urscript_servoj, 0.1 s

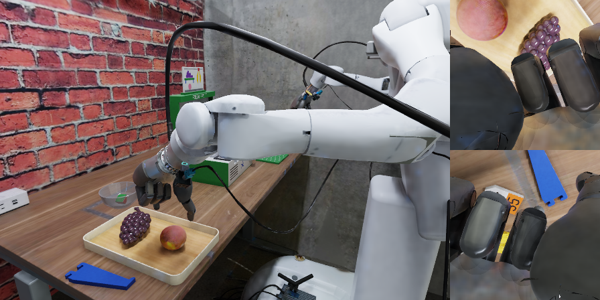R joints -91 -50 35 -132 -34 -53 57, 382 -488 148, 8 35 -93, -50 82 26, 46, tips -23 -128 249, -21 -185 250, -3 -137 150, 18 -140 143, 34 -152 127. L joints 79 53 -38 -84 44 -48 -21, 410 541 100, 0 -1 -100, 100 2 0, 87, tips -57 117 239, -60 219 238, -19 146 142, 0 150 131, 19 159 122. Camera 42 970 418, 45 -85 -28, -88 -47 0
servoj([-1.5851, -0.8775, 0.6138, -2.3005, -0.5926, -0.9320, 0.9919]) # right
rq_move(129) # right
set_thumb([-0.023, -0.128, 0.249]) # right
set_index([-0.021, -0.185, 0.250]) # right
set_middle([-0.003, -0.137, 0.150]) # right
set_ring([0.018, -0.140, 0.143]) # right
set_little([0.034, -0.152, 0.127]) # right
servoj([1.3730, 0.9292, -0.6638, -1.4618, 0.7626, -0.8367, -0.3676]) # left
rq_move(19) # left
set_thumb([-0.057, 0.117, 0.239]) # left
set_index([-0.060, 0.219, 0.238]) # left
set_middle([-0.019, 0.146, 0.142]) # left
set_ring([0.000, 0.150, 0.131]) # left
set_little([0.019, 0.159, 0.122]) # left

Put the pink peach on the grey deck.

rq_move(123) # right
set_index([-0.021, -0.184, 0.250]) # right
servoj([1.3597, 0.9262, -0.6420, -1.4411, 0.7921, -0.8397, -0.3384]) # left
rq_move(11) # left
set_index([-0.059, 0.218, 0.238]) # left
